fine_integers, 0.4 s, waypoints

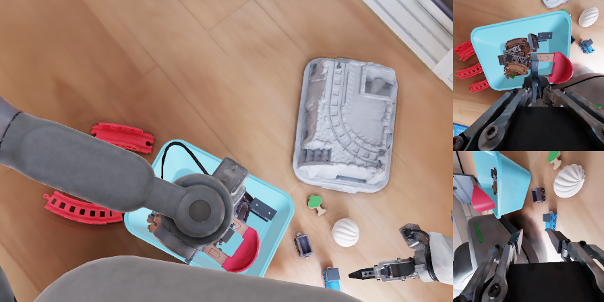R 173 -258 133, -22 71 -67, 20 -64 -74, 52. L 210 47 246, 6 -3 -100, -44 -90 0, 11. Camera 107 4 1203, 25 4 -97, 17 -99 0
17312,-25789,13331,-22839,-3428,1513,5242,20965,4676,24616,30393,-7106,1000,1100

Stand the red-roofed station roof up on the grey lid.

17273,-25791,13325,-22829,-3425,1516,5331,21200,4629,26046,30375,-7100,1107,0
